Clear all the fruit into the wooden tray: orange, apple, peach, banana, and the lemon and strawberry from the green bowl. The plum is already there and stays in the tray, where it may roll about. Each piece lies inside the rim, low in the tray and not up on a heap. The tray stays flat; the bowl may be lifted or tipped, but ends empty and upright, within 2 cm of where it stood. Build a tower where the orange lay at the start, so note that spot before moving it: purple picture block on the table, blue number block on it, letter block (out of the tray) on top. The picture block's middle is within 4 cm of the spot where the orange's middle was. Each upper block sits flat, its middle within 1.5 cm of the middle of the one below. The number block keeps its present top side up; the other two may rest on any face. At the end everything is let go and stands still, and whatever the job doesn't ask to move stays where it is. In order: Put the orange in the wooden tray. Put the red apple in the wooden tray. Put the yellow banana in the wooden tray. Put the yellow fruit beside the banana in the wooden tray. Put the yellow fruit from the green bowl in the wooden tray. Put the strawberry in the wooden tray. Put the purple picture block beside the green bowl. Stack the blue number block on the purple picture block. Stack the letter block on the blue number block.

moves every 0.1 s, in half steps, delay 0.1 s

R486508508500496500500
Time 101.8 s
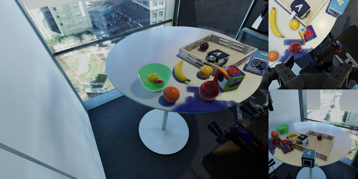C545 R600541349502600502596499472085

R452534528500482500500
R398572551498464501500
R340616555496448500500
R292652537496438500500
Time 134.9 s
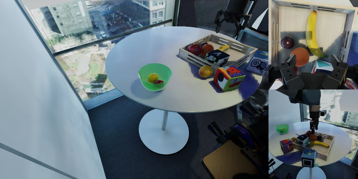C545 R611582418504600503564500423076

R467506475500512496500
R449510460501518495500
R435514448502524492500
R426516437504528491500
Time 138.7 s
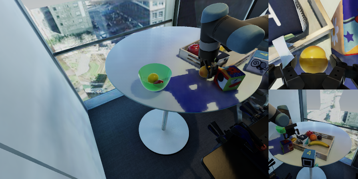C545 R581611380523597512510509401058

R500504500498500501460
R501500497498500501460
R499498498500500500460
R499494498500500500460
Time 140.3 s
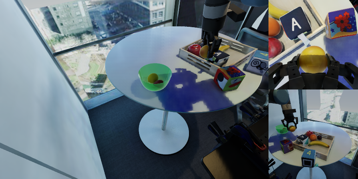C545 R577579383513599505496505400053

R552414532495524519490
R561420536496522516490
R563424540495520519490
R543452526497512511490
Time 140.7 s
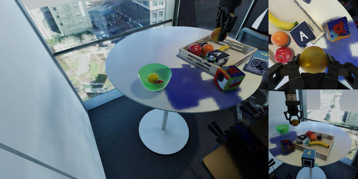C545 R587565389502600500481501402053

R519478512499504505490
hold
hold
hold
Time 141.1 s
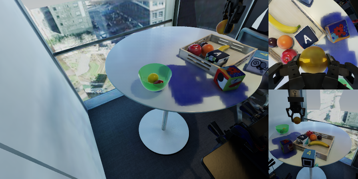C545 R589562390500600500479500402053

hold
R518522519
R563578560
R623648599
R665694607
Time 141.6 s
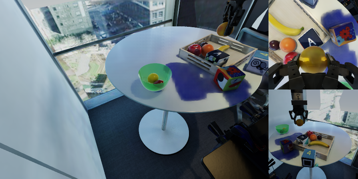C545 R599573399500600500479500402053

R668692580
R625642543
R560570516
R515520503
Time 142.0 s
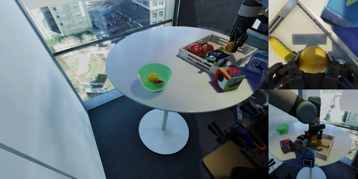C545 R623600410500600500479500402053

R499504498
R501504497
R501504497
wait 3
R499510498
R499518498
R497524499
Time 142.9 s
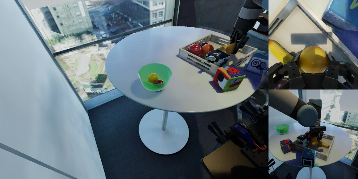C545 R623602410500600500479500402053

R497524499
R498526501
R500526500
R500524500
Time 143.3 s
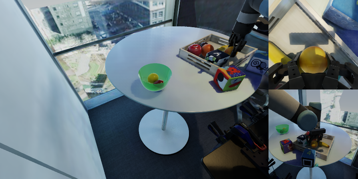C545 R623606410500600500479500402053

R499520498
R500514500
R500512500
R500506500500500500514
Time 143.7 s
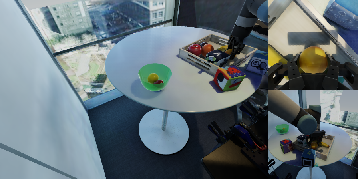C545 R623609410500600500479500402053

R500502500500500500513
R498498501500500500513
R498498501500500500507
R498490501
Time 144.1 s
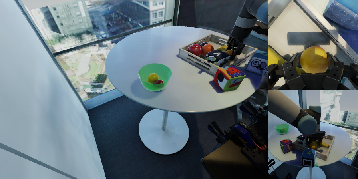C545 R623609410500600499479499402066

R501484502
R501460502
R499442503
R493412500504494500495
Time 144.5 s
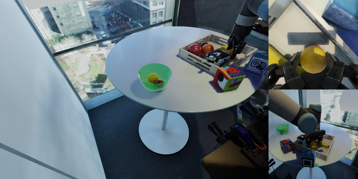C545 R623604409500600499479499402066

R487400498506486499495
R462398487508478498500
R442410481508474498500
R453444484506482499500
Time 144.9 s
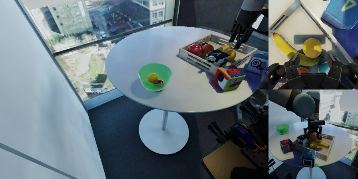C545 R617588407501600502490502400062

R481472495503492498500
R499492503
R499494503
R498494501
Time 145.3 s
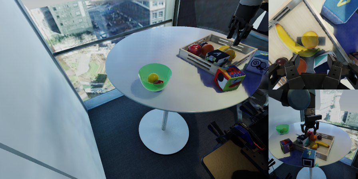C545 R615585406501600503494503400062

R498496501
R498496501
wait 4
R487500501502494499500
R449502500506480499500
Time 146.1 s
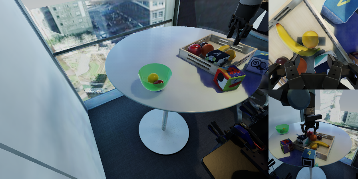C545 R614585407501600504494504400062

R393506496510458497500
R336512485513436495500
R293514469518418492500
R264514446520406491500
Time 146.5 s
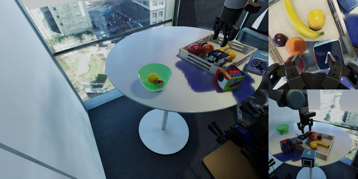C545 R588586405501599513529512405062

R250514418523400491500
R250514394523400491500
R264512372525404492500
R292510363523412491500
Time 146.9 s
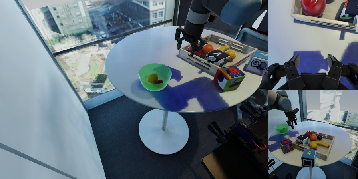C545 R543587388494596527579521443062

R328508365519424493500
R373508387516442495500
R425508424511464498500
R470508464503484498500
